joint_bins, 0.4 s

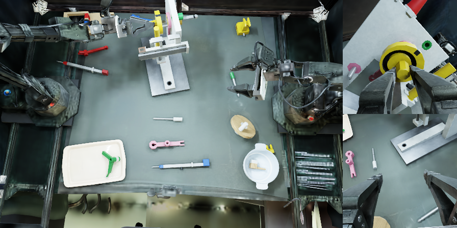R joints -10 -48 65 7 11 -1, 41 -180 192, 11 86 -49, 98 -18 -11, 64. L joints 43 -8 52 38 -54 -72, 204 84 237, 23 -97 1, -67 -15 73, 20. Camera -303 -5 972, 27 2 -96, 4 -100 -1

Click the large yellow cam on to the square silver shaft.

128 128 128 128 128 128 255 127 130 126 127 129 129 0
